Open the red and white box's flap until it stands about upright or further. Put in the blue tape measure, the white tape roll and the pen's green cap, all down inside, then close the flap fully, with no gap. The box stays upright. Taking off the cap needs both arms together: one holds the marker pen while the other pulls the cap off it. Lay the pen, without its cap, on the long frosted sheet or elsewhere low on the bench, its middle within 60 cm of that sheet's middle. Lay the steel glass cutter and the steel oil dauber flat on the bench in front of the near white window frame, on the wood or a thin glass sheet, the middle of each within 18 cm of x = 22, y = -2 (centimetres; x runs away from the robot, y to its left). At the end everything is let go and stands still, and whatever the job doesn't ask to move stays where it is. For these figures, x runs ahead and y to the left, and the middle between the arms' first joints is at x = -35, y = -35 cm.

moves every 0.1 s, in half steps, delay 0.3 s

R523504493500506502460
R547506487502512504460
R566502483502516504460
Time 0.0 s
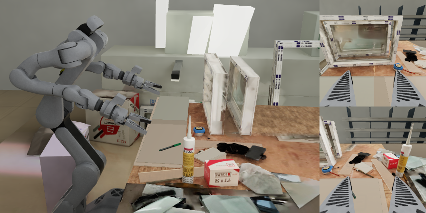C520 R492662627591539488487499401118e335609668 L506655759593535490489500401119e344603778

R574500480500518504460
R576502480500518502460
R578500477500518502460
R576506478500518502473e607584506
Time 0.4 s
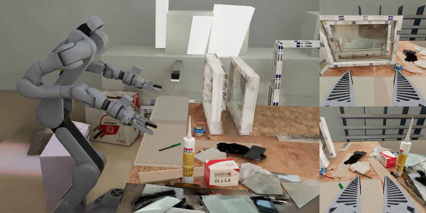C520 R500664625588543481479500402056e343621669 L506655759593535490489500401119e344603778

R576504478500518500491e608572508
R576508480500518500500
R574510478502518500500
R572510476500518500500
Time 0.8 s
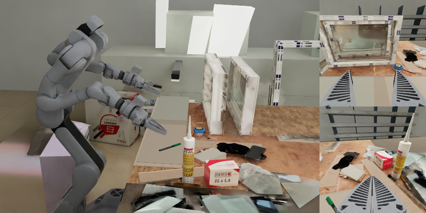C520 R514666620584545469466499406000e362638671 L506655759593535490489500401119e344603778

R572512478500520500500
R572512478500520500500e591522504
R572512478500518498500e586520495
R574510476498516496500
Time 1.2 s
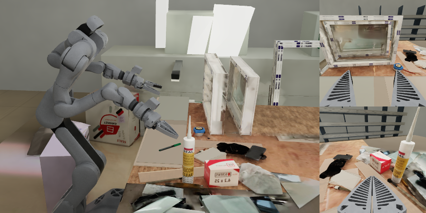C520 R527670615578546458454498411000e382646675 L506655759593535490489500401119e344603778

R571514472498518496500
R569514468498520496500
R567514467497520494500e577508484
R567516468497518494500e572508474
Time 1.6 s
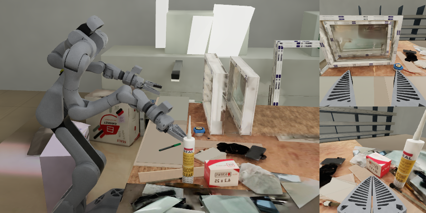C520 R538673611573546450444498417000e397649676 L506655759593535490489500401119e344603778

R565516467495518494500
R542506479498512496500
R536504484498510496500
R534508476498510496500e540500483
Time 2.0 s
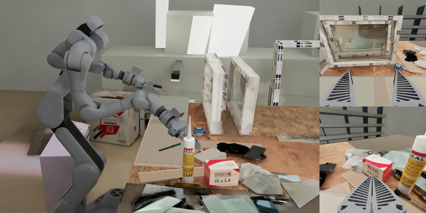C520 R552679604566543438432498426000e413649675 L506655759593535490489500401119e344603778

R536510478497510494500e540500481
R526504483498508496500
R523504487500506498500
R519504488500506498500
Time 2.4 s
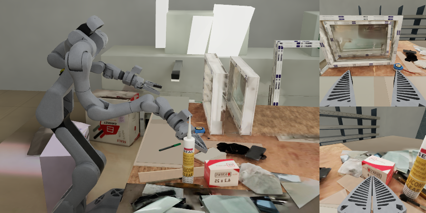C520 R558681601562541434428498431000e421649674 L506655759593535490489500401119e344603778

R517504490500504496500
R513502491498504496500
R511502491
R509500489498504498500
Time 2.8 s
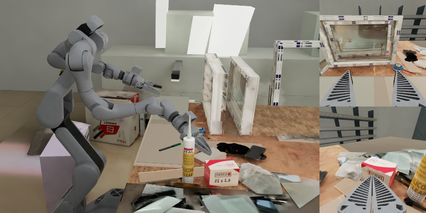C520 R563683598560539430425499434000e427648673 L506655759593535490489500401119e344603778

R509498487
R509498489500504498500
R507498489
R503498494
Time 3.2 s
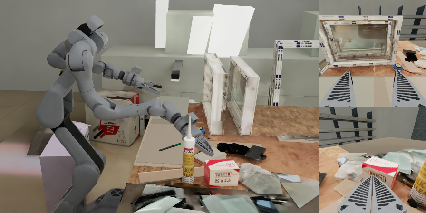C520 R565684598560538429424499435000e429647672 L506655759593535490489500401119e344603778

R501498494
R500498496
R500498496
R500498496
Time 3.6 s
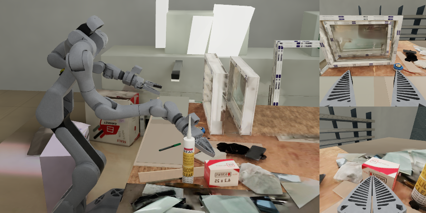C520 R567684597559538429423500436000e431646672 L506655759593535490489500401119e344603778

R500498496
R500498496
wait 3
R514518480498502500500
R530538462
R536536462
R523510475
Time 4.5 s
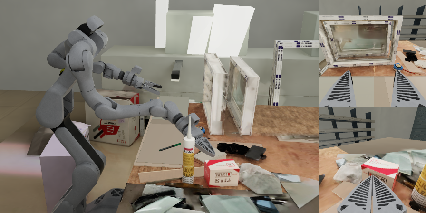C520 R567684596558538428422500437000e432646672 L506655759593535490489500401119e344603778

R510492485
R505488489
R503490490
R501488492
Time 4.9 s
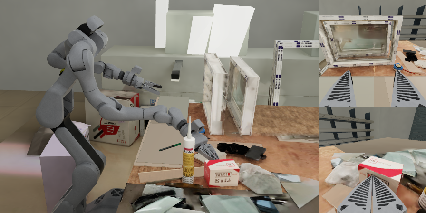C520 R571689589558536427422499438000e438645668 L506655759593535490489500401119e344603778

R501488494
R502488496
R502488496
R502486498
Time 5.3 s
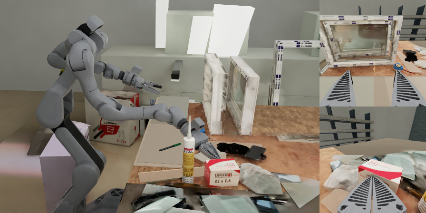C520 R572686587558536427422499438000e438645667 L506655759593535490489500401119e344603778

R502484498
R500482498
R500480496
R500480496
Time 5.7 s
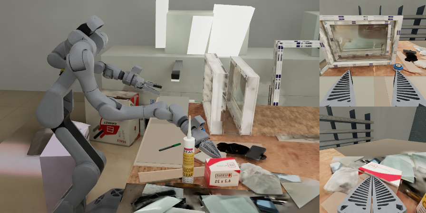C520 R572682586558536427422499437000e438645667 L506655759593535490489500401119e344603778

R501480494
R500478502
R499476510
R498496522
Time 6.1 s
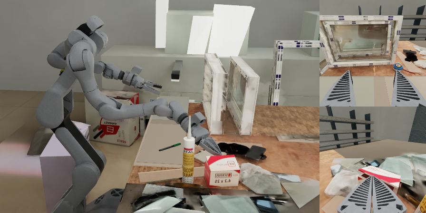C520 R572678585558536427422499437000e438645667 L506655759593535490489500401119e344603778

R502516532
R500532522
R499538510
R501528492
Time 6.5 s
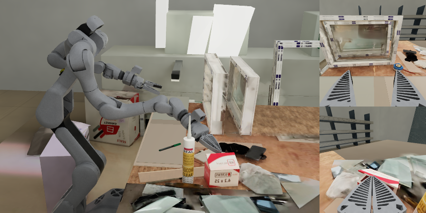C520 R572675587558537427422499438000e439645668 L506655759593535490489500401119e344603778

R504518477
R505500469
R509484471
R515474470
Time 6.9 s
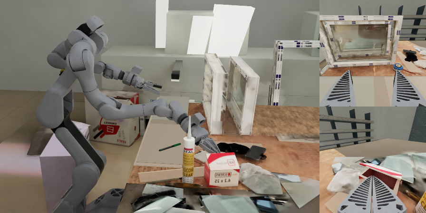C520 R572681587558537427422499438000e438645668 L506655759593535490489500401119e344603778

R521466468
R524464463
R526464459
R525474455
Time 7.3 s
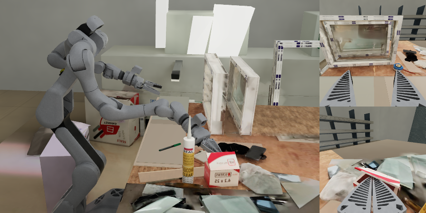C520 R573677580558537427422499438000e441645665 L506655759593535490489500401119e344603778

R527482453
R523494455
R521500457
R515502474
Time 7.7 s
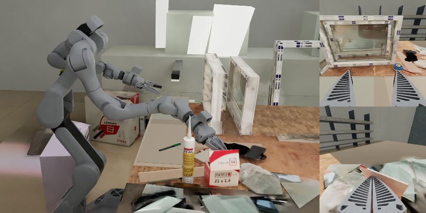C520 R578671571558536427422499438000e446643660 L506655759593535490489500401119e344603778

R511498487
R501484512
R491472529
R488478542
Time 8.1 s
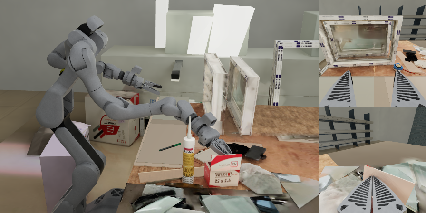C520 R581671564558537427422498438000e450641656 L506655759593535490489500401119e344603778

R490490541
R492494533
R493496527
R492496523
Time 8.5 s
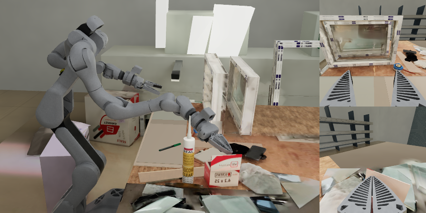C520 R579665568558536427422500438000e449642658 L506655759593535490489500401119e344603778

R494498519
R496500517
R496500517
R496500517
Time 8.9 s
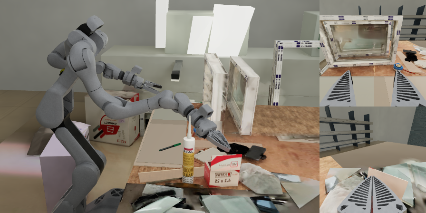C520 R578663572558537427422500438000e448642660 L506655759593535490489500401119e344603778

R498500516
R498500514
R499502512
R499504508
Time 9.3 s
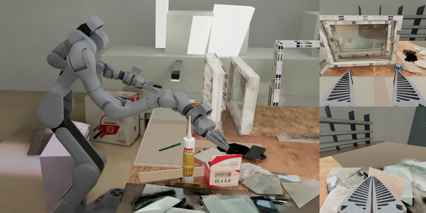C520 R577663574558537427422500438000e447642661 L506655759593535490489500401119e344603778

R501504508
R501502506
R501502506
R500502504
hold
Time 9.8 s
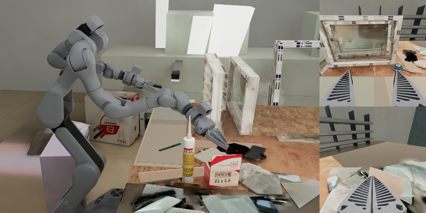C520 R577662574558537427422500438000e447642662 L506655759593535490489500401119e344603778

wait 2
R479506514502492504523
R459512527505486506523
R443522534509482505518
R440526539509478505500
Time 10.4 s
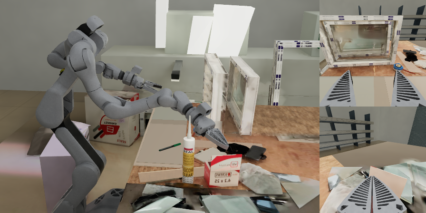C520 R576662576558537428423499437002e445643662 L506655759593535490489500401119e344603778

R436524539507478505500
R433526535506478503500
R435526533506478503500
R433526532504480504500
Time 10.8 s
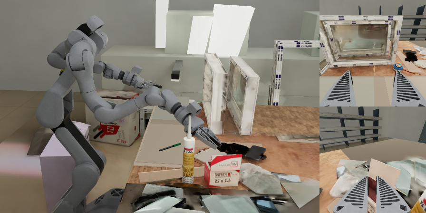C520 R566665583566542438432500427021e433649661 L506655759593535490489500401119e344603778

R433524532504478504500
R431528528504476504500
R430528522504476504500
R430530518505476506500
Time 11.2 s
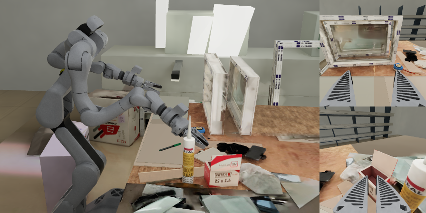C520 R554669591574545450444501417021e417654658 L506655759593535490489500401119e344603778

R429532512505474508500
R428534506505472508500
R429536496503470510500
R432536489503470510500
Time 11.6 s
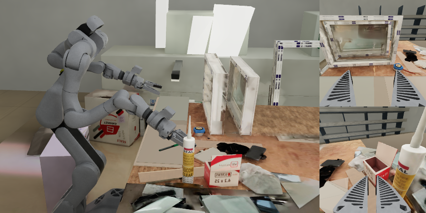C520 R542673595580548466459503409021e400655651 L506655759593535490489500401119e344603778

R440534480505470510500
R443536472505470511500
R446536464503472512500
R451534459505472510500
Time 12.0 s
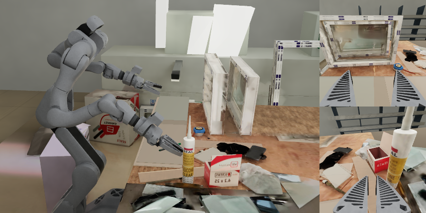C520 R528680595582554484479504402021e385652637 L506655759593535490489500401119e344603778

R455532455505472510500
R458530450505474510500
R476516466503486506500
R482512466502488504500
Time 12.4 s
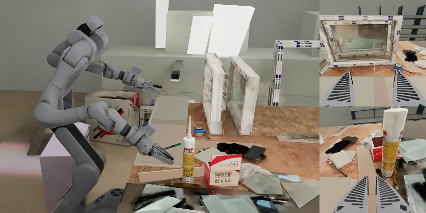C520 R518688588579561503498508400021e376645621 L506655759593535490489500401119e344603778

R482510468504484504500
R481512460500486504500
R489506469500490502500
R491502475500492500500
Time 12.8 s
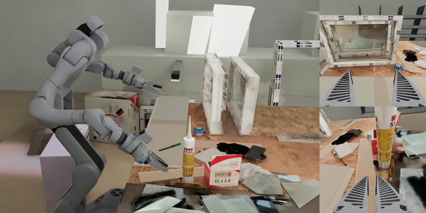C520 R512693583575564516511512401021e375638610 L506655759593535490489500401119e344603778

R493500477500494500500
R494500479500494500500
R496498482500494498500
R498498484
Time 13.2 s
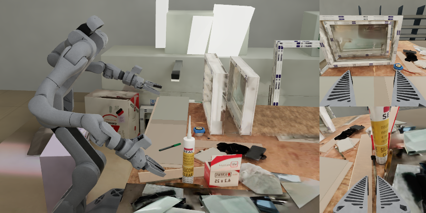C520 R509696578572566522518514403021e376635604 L506655759593535490489500401119e344603778

R499500488500496500500
R499500490e506490485
R501498490500496500500
R499498494502494498500
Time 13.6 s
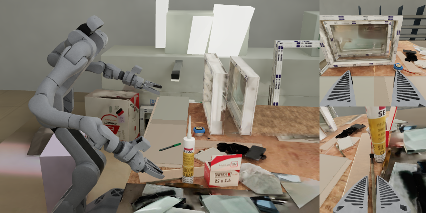C520 R507697575571566525521514403021e377633602 L506655759593535490489500401119e344603778

hold
R504494500
R506494501
R506494501
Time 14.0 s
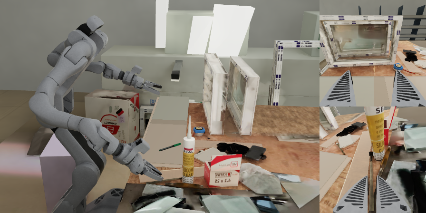C520 R506698574569567527523515404021e378632600 L506655759593535490489500401119e344603778

R506494501
R506492501
R504494502
R504496502
R502496500
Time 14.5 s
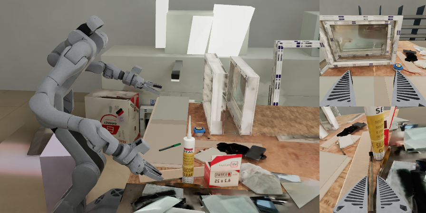C520 R506698574570566527524514404021e378632600 L506655759593535490489500401119e344603778

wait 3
R504502502
R506504503
R509506505
R508506503
R508508503
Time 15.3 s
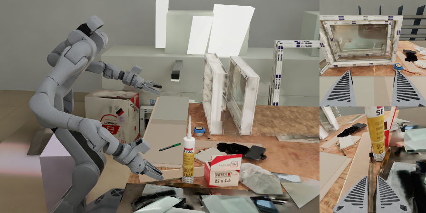C520 R507697574570566528524514404021e379632600 L506655759593535490489500401119e344603778

R508508503
R508506503
R508506503500502500500
R506506501
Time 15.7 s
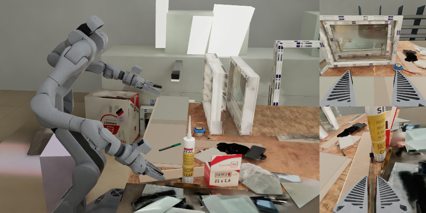C520 R508699575570566528524515404021e380632600 L506655759593535490489500401119e344603778

R506506503
R507508505
R506508503
R506508503
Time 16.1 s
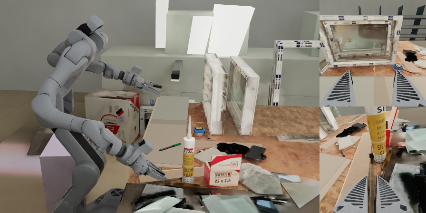C520 R510699575570566527524514404021e380633600 L506655759593535490489500401119e344603778

R506508503
R506510503
R504508502
R504508500
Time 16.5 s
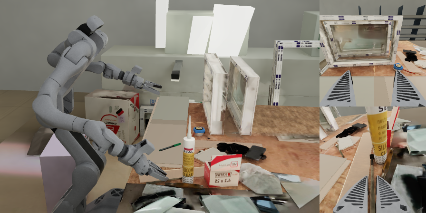C520 R512700576571565527524515404021e382634600 L506655759593535490489500401119e344603778

R504510500
R506512499
R500500500500500500500
R500500500
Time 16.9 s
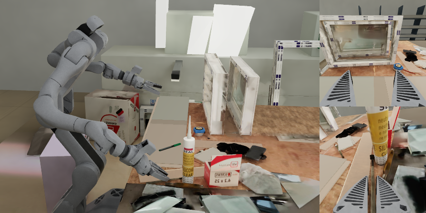C520 R513700577571565528524515404021e383634600 L506655759593535490489500401119e344603778

hold
hold
hold
R500500500
